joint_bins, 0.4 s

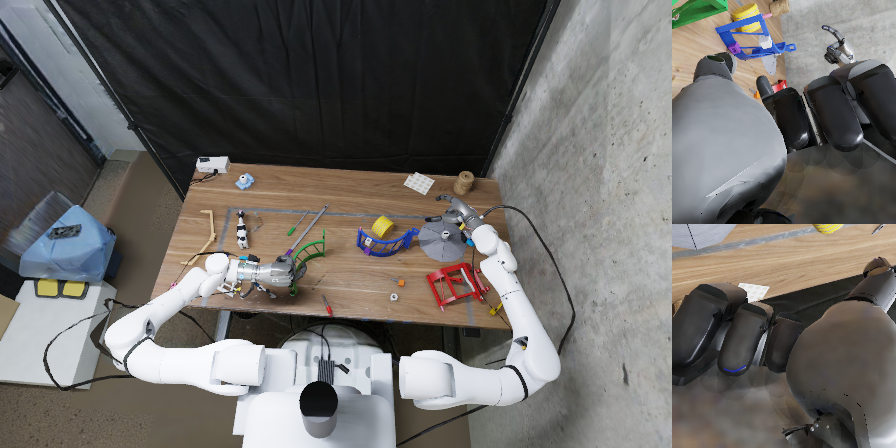R joints -57 -77 1 -106 26 -18 19, 605 -341 269, 15 52 -84, -89 44 12, 96, tips -85 -111 228, -84 -225 226, -31 -138 134, -12 -143 127, 7 -146 125. L joints 49 88 37 -117 106 8 57, 410 140 203, 82 -44 -37, -34 -89 31, 28, tips -52 152 220, -52 189 220, -18 147 127, 0 153 117, 17 159 112. Camera -125 -11 1378, 51 2 -86, 5 -100 1

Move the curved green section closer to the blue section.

128 128 128 128 128 128 128 255 128 128 128 128 128 128 128 128 128 128 128 128 128 128 128 124 128 111 130 163 114 124 82 128 127 128 128 128 128 128 128 128 128 128 128 128 128 128
